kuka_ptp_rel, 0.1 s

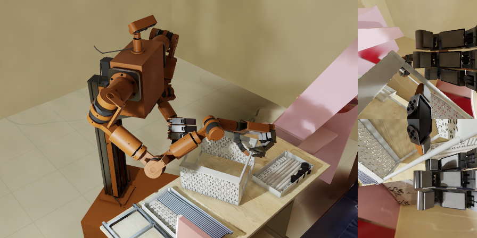R joints 149 -82 -121 -74 38 51 -42, 652 -153 192, -3 -62 -78, -97 20 -12, 0, tips -140 -60 122, -125 -85 116, -69 -78 88, -51 -105 78. L joints -80 -106 -62 63 -116 -79 52, 375 -113 205, 99 9 -5, 7 -16 98, 0, tips -139 69 117, -120 91 113, -67 84 92, -46 108 81. Torso joints 607. Base. Head -23 52. Camera 725 -1574 1351, -24 79 -56, 96 30 0

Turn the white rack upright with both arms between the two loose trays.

R: PTP_REL {A1 -0.22, A2 1.32, A3 2.01, A4 -0.14, A5 1.85, A6 -1.71, A7 0.62}
L: PTP_REL {A1 -2.43, A2 1.74, A3 0.99, A4 4.81, A5 3.11, A6 3.44, A7 -7.24}
